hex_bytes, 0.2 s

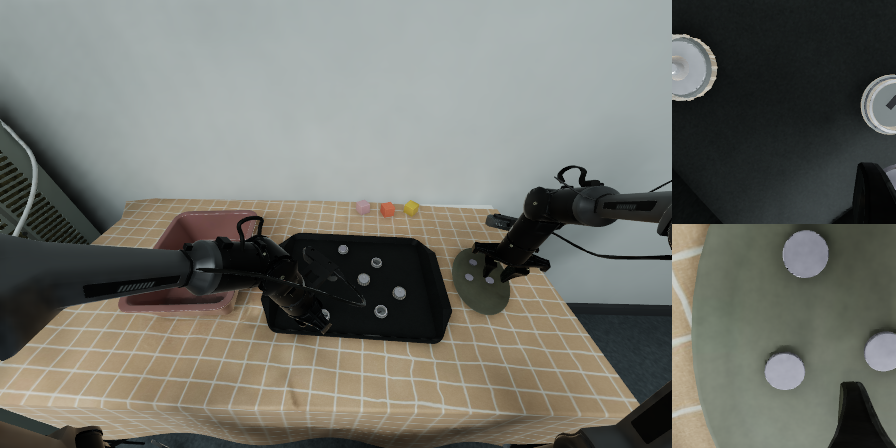R 384 489 349, 3 100 5, 93 -1 -37, 32. L -54 481 245, 17 97 18, 72 0 -69, 18. Camera 534, 0 68 73, 100 0 0

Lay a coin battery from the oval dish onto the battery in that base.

800800800800800800B008057FE7FE800800800E06
